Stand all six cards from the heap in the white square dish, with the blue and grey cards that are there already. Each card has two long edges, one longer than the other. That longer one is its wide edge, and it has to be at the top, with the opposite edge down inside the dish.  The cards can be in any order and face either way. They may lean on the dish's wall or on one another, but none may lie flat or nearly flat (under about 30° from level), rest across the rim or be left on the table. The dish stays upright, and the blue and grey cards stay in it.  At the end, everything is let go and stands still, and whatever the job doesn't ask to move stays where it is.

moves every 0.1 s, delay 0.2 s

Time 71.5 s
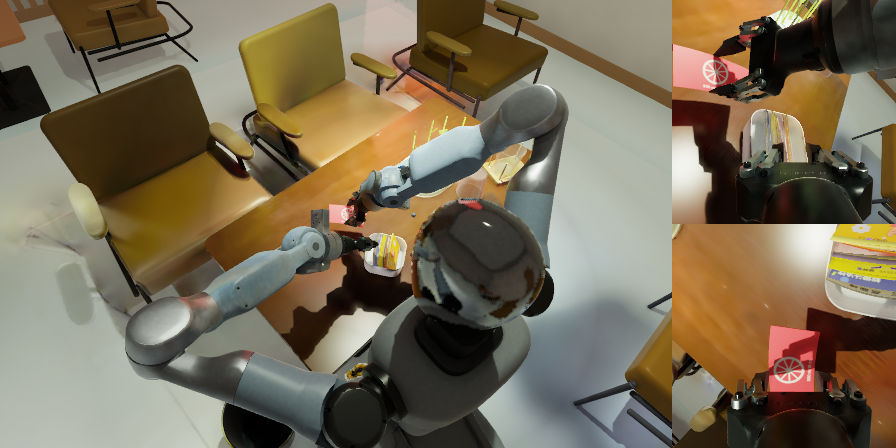C552 R512749453467587537493537407058e604623418 L530735420558567546581450470029e426667317

R512492487507484498500 L483493507500503500500
R511491488507484499500 L483494507499503500500
R512492487507484499500 L485493507499504500500
R512492487507484498500 L484493509500503500500e506481503
R512492487508484498500 L485493509500503500500e508476505
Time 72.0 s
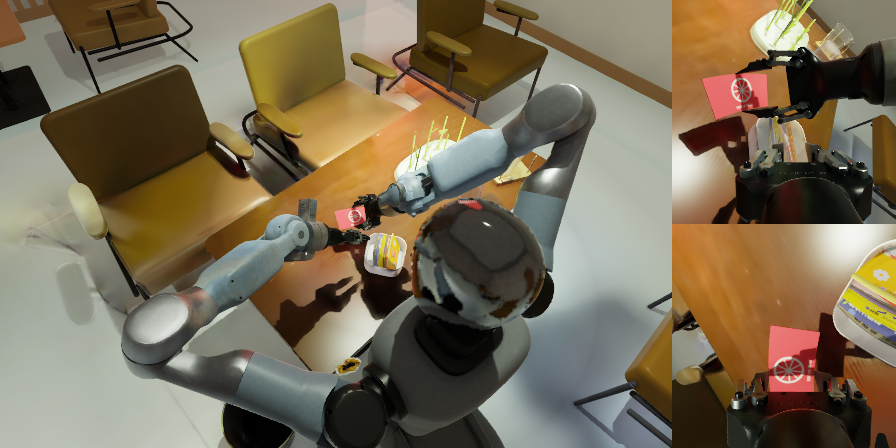C552 R518745448458582538521550416058e612618411 L524732422563566541578449464029e426662316

R511492489508484499500 L483496509500503501500
R512493488507484498500 L483496509500503500500
R508495493504491499500 L490497506e508482506
R506495494504493499500 L492499506500502500500e511477509
R506494494505490499500e504491486 L491499506
